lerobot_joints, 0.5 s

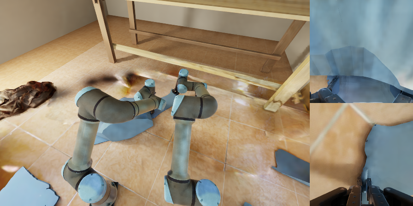R joints 84 -36 60 -125 -86 -23, 858 -210 24, 18 6 -98, -32 95 0, 9. L joints 59 -54 88 -124 -90 42, 644 37 30, 0 0 -100, 95 31 0, 88. Camera -121 -32 980, 67 3 -74, 4 -100 0
{"right_j1.pos": 84.3, "right_j2.pos": -36.3, "right_j3.pos": 60.0, "right_j4.pos": -124.8, "right_j5.pos": -85.9, "right_j6.pos": -23.5, "right_grip.pos": 11, "left_j1.pos": 59.0, "left_j2.pos": -53.6, "left_j3.pos": 87.7, "left_j4.pos": -124.1, "left_j5.pos": -90.5, "left_j6.pos": 41.5, "left_grip.pos": 100}

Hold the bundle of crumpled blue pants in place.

{"right_j1.pos": 82.8, "right_j2.pos": -35.7, "right_j3.pos": 57.9, "right_j4.pos": -123.2, "right_j5.pos": -85.6, "right_j6.pos": -24.8, "right_grip.pos": 0, "left_j1.pos": 59.0, "left_j2.pos": -53.7, "left_j3.pos": 87.8, "left_j4.pos": -124.2, "left_j5.pos": -90.6, "left_j6.pos": 41.5, "left_grip.pos": 100}
